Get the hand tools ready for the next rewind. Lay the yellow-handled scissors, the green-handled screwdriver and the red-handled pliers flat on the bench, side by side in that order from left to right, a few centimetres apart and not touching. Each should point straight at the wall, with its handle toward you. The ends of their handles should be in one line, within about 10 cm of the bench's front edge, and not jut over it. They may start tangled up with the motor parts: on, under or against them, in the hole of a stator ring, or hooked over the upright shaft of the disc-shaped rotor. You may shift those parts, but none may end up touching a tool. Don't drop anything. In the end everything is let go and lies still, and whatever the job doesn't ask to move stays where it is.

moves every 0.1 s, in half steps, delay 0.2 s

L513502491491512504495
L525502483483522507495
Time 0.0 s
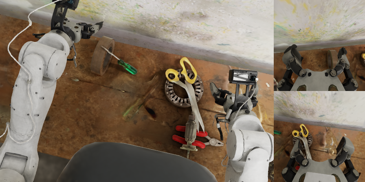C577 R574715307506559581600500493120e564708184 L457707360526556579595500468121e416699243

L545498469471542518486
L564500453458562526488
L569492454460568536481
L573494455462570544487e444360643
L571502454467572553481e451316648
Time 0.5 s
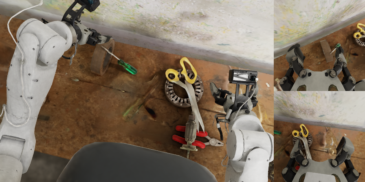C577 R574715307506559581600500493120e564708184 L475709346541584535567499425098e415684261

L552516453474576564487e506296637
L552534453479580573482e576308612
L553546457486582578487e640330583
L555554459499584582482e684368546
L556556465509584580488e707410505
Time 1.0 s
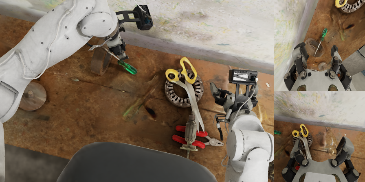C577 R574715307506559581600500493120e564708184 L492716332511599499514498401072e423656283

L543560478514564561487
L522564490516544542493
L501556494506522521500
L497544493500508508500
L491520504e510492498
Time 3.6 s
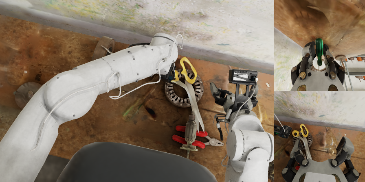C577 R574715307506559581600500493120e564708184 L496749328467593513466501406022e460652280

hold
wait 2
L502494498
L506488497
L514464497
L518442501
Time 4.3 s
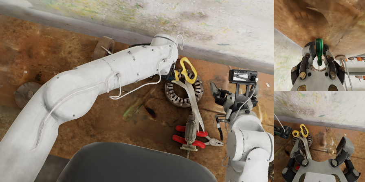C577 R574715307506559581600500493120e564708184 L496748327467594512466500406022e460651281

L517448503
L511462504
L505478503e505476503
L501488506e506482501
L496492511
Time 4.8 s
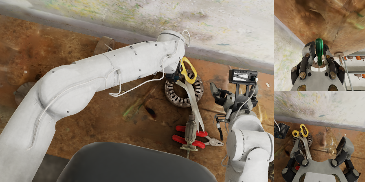C577 R574715307506559581600500493120e564708184 L500739326468594511467499406022e460646282

L499496506
L501496504
L499496504
L499496504
hold
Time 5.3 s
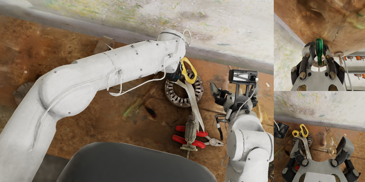C577 R574715307506559581600500493120e564708184 L500739326467594512466500406022e459644282

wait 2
L499498484499510494490
L500498467496520491490
L501492429488542482490
L504490395483560473490
L501488376476568472490
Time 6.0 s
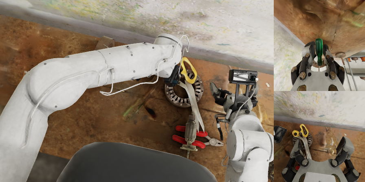C577 R574715307506559581600500493120e564708184 L500738320477596514451501413022e451640285

L499492370472570473490
L496502374467564476490
L493510379464560481490
L492520385462558483490e465528499
L493524387459558486490e500506500
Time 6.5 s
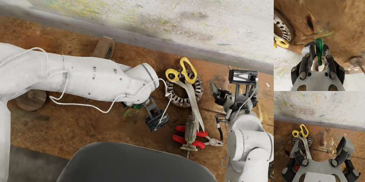C577 R574715307506559581600500493120e564708184 L500738289504600494410501457022e431635289

L486526395458558494490
L484526395457560498490
L485532399460556502490e583498496
L486540407462552505490e606496490
L487544454481532508490
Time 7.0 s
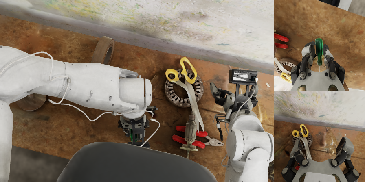C577 R574715307506559581600500493120e564708184 L498744261499590456400503507022e434639289

L495546485493514503490
L498532490496506501522
L499518494500500502522e525494493
L500506500500500500518e520486496
L497502507
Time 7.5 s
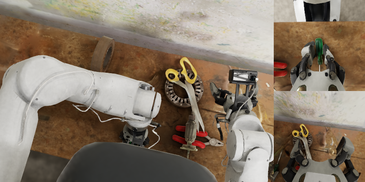C577 R574715307506559581600500493120e564708184 L497752253490585448402502522039e448641287

hold
hold
hold
R494504491496500501500 L501486506
R486508480492500502500 L502474510
R470516461482500503487 L490450520504496499500
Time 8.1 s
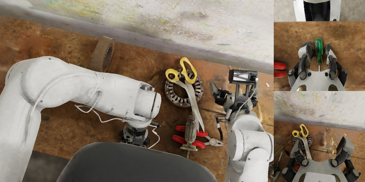C577 R574715306506560580600500493120e564708184 L497751254489585448403501523043e448637287

R458524443474500505487 L475430527506494499500e469422508
R451524436473500505482 L443428533514490497500e438402506
R450526432473500505488 L413434537520488498500
R448526433473498507484e511496486 L394436531520486498500
R448528431471500508489e584476490 L392436529522484498500
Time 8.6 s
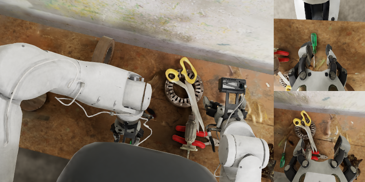C577 R563722290503578563600503491096e572704183 L484735263495590458401501514043e434619286

R450528430471500506484 L391436527522482498500e388408456
R454526431470496502489 L391438527522482498500e393410441
R467524433471494497485e649404555 L390440529522484500500
R468522439476496501490 L392440529522482500500
R474514458484498501491 L390450529520478500500
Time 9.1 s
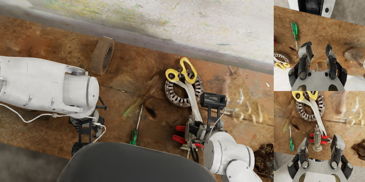C577 R551729273498591541599507489074e594694186 L458721270501597475400501501043e408601275

R483508475490498500500 L388460532518478501500e413456399
R494502491 L384468531517476503500e434460399
L380474535517474503500
L390478531515474501500
L394480531515476503500
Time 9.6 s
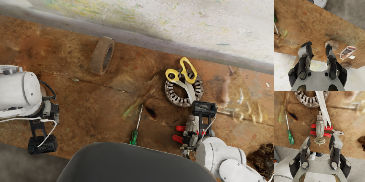C577 R547731267497594533599507489065e604685193 L428712279502600492402500482043e386590253

L423484525511482502500e501472453
Re512486508 L452490515506488501500e510476476
Re512486508 L475494507504496501500
L492498502
hold
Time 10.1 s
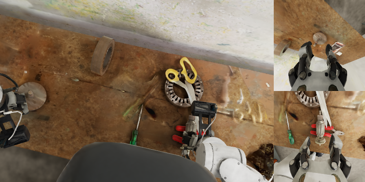C577 R547731267497594533599507489065e605684193 L411709284501600500405501469043e382586240

hold
hold
hold
hold
hold
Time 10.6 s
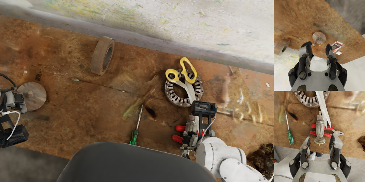C577 R547731267497594533599507489065e605684194 L411709284501600501405501469043e382585240

hold
R498512502
R497524505
R496548509
R494566513498502500500
R496562511
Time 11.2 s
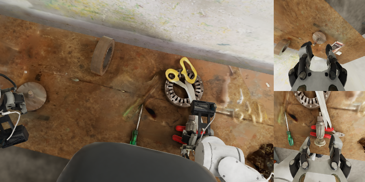C577 R547735269497594534599507489065e604685193 L411709284501600501405501469043e382585240

R498550509
R499530504
R498518498
R500510498498500500460
R500506498498500500460
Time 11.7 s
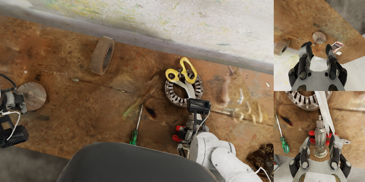C577 R546745272497594534599507488065e600690192 L411709284501600501405501469043e382585240

R500504498500500500460
R498502498500500500462
R500502498500500500462
R500502498500500500462
hold
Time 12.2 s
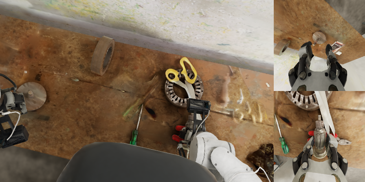C577 R547746272497594534599507488038e600690193 L411709284501600501405501469043e382585240

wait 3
R500494498
R500488498
R498460502
R501436506
R502440510
R502456510
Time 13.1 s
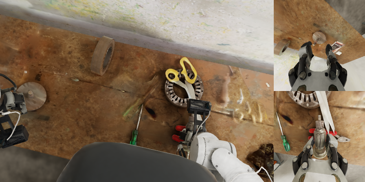C577 R546740270497595532599507488038e601688194 L411709284501600501405501469043e382585240

R502476508
R501488506
R501496504
R501496504
R501496504
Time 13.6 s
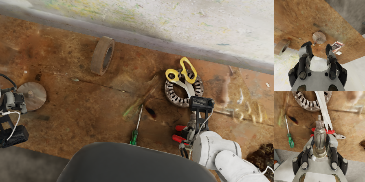C577 R546734271497594533599507488038e603686197 L411709284501600501405501469043e382585240

R501496504
R500496502
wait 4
R504490499
R507480497
R531484514494500501490
R553492533490500502490
R583514563488502500490e517476527
R596532577484502501490e512478542
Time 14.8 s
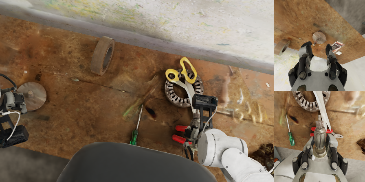C577 R553732275495596528599508489038e605684200 L411709284501600501405501469043e382585240

R608538585484504499490
R601540582484504501490
R592544578484504503490
R587546573484502503490e490482573
R560544549488502502490e495476558
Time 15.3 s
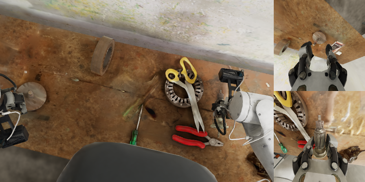C577 R576741294494599515599507488038e605682210 L411709284501600501405501469043e382585240

R543540532493504497490
R515530513496500499520
R502520502498500500520
R502510498498500500517e509486504
R501508494e509486502
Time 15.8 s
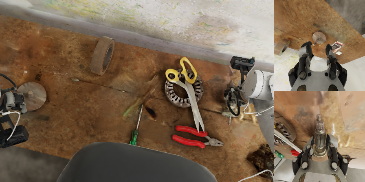C577 R585749302494599510599507486054e603680219 L411709284501600501405501469043e382585240

R507504497
R504506497
R501508496
R501506494
R499504496
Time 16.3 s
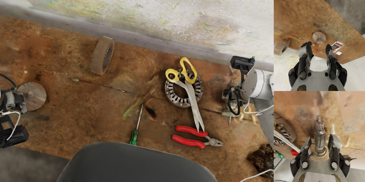C577 R585749301494599509599507486057e603678220 L411709284501600501405501469043e382585240

R500504498
R500504498
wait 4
R500488498
R500474498
R498446500
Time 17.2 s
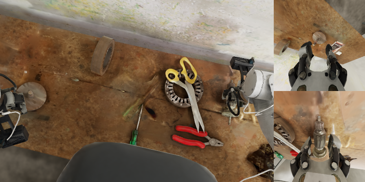C577 R585749300494599508599507486057e604676220 L411709284501600501405501469043e382585240

R496424503502498500500e529456503
R466428504504488497500e521456514
R445442502501480494500
R407464502497472496500
R389476505499468496500
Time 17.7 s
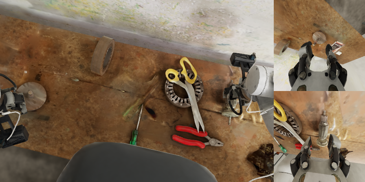C577 R578736299495600507600506493057e606671223 L411709284501600501405501469043e382585240

R387484503499466494495
R397484504499468494495
R429486503499478496500
R458488502500488498500
R482494501
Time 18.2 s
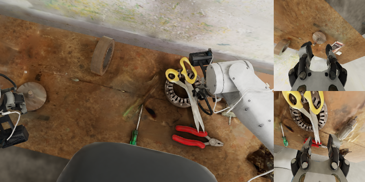C577 R553732300497600504598503520053e601667234 L411709284501600501405501469043e382585240

R494496501e502484508
Re505486503
R505496505
R503496504
R502496502
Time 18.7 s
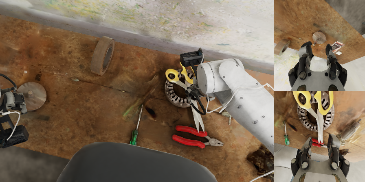C577 R550732300497600503598502521053e600665237 L411709284501600501405501469043e382585240

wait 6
R498514500
R496526501502500498500
R496552499501500496500
R495572497499502496500e490504510
R497568494e490498512
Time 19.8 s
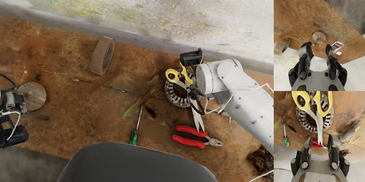C577 R550736301498600506598500521053e600666237 L411709284501600501405501469043e382585240

R506552499
R503530504
R500522498
R500512498500498500460
R500506498500498500460e501490504
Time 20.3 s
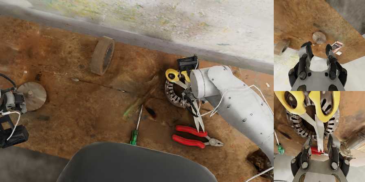C577 R550747301499600505598500520053e598667239 L411709284501600501405501469043e382585240

R500504498500500500461e501490506
R502502500500500498477
R502502500500500498477
R500502500500500500477
hold
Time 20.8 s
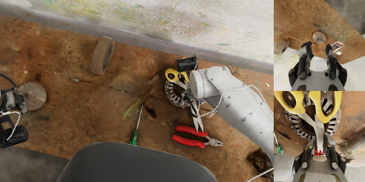C577 R550748301499600505598500521023e598666239 L411709284501600501405501469043e382585240

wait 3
R502492500
R502486500
R500460500
R498438502
R497440507e512454510
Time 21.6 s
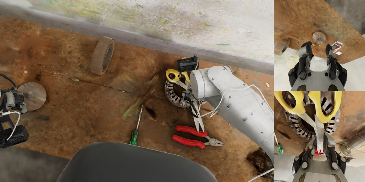C577 R550743300500600503598500520023e599663239 L411709284501600501405501469043e382585240

R497454507e510454510
R503476506
R501490504
hold
hold
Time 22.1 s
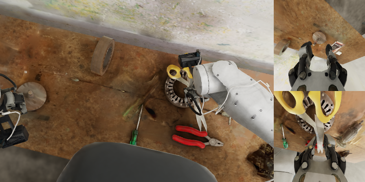C577 R550736300499600504598500520023e600658241 L411709284501600501405501469043e382585240

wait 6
R490502500500490500490
R479502498500478500490
R456506494500456498490
R441510491498440498490e472482534
R428512487498432500490e465480539
R431510493500430498490
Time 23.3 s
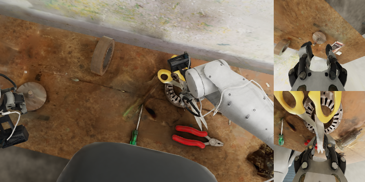C577 R540738299497600503584501554023e596657245 L411709284501600501405501469043e382585240

R429512491500428498490
R427512490500428498490
R427512490500428498490
R427512492500428498490
R427512492500428498490e439486534
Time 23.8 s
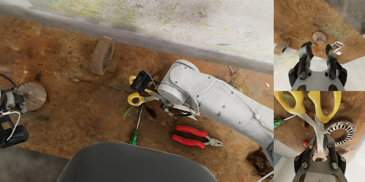C577 R523740297497600501537500593023e585654253 L411709284501600501405501469043e382585240

R427512492500428498490e437486532
R429512493502428498490
R429512491502428498490
R427512490502428498490
R427514490500430498490
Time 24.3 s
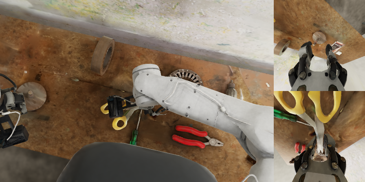C577 R504743294498600499470500595023e569653261 L411709284501600501405501469043e382585240

R426516488500430498490
R426514486500430498490
R426518486500432500490e385410518
R443516501505430495490e381418507
R465526507505446493490e407460495
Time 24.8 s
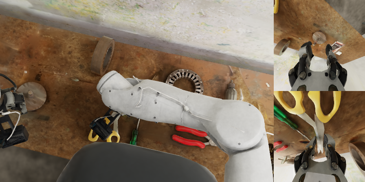C577 R483746290497600497420499560023e551650264 L411709284501600501405501469043e382585240

R478534504505464493490e433494492
R493526505503486495521
R500516500500498498521
R500508500500500500517
R500506498
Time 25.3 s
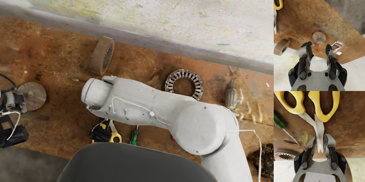C577 R478752291500600500407501536041e536643264 L411709284501600501405501469043e382585240

hold
Re494494499
Re494494499
hold
hold
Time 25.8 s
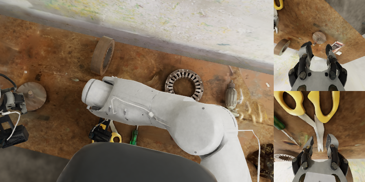C577 R477753291500600500407500536043e535643264 L411709284501600501405501469043e382585240

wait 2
R500484500
R500468502
R524452495500514500500
R546444487500526500500
R585458476500544500512e574430504
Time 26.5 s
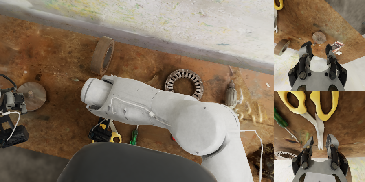C577 R481746290501600499410501543043e542637264 L411709284501600501405501469043e382585240

R609474465502558502512e589432497
R635486462502564498514
R632488458500566498509
R632490456498566498513
R630490457498568500509e625486462
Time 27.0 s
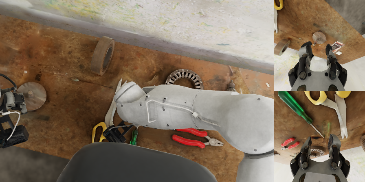C577 R506741282499600500442499581061e562626262 L411709284501600501405501469043e382585240

R632490456500568500513e633496448
R627490453498568500509
R622490454498566500512
R618490459500564500508
R588492469500546500507e582508427
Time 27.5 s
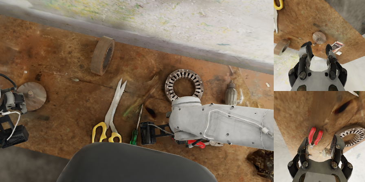C577 R540739271500600501501499600081e590622250 L411709284501600501405501469043e382585240

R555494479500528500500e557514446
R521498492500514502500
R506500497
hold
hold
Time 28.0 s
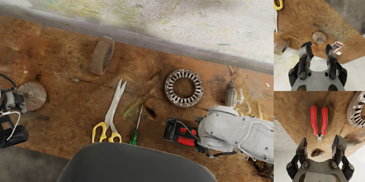C577 R553738267500600501525500597087e604624239 L411709284501600501405501469043e382585240

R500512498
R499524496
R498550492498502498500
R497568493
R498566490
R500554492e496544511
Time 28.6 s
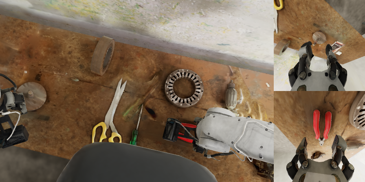C577 R552746267500600501526499597087e603627241 L411709284501600501405501469043e382585240

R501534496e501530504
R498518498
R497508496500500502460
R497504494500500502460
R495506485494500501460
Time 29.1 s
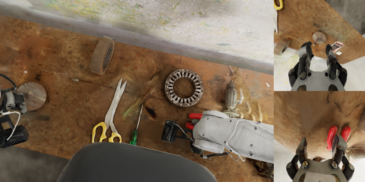C577 R553753269501600504526496596067e601633243 L411709284501600501405501469043e382585240

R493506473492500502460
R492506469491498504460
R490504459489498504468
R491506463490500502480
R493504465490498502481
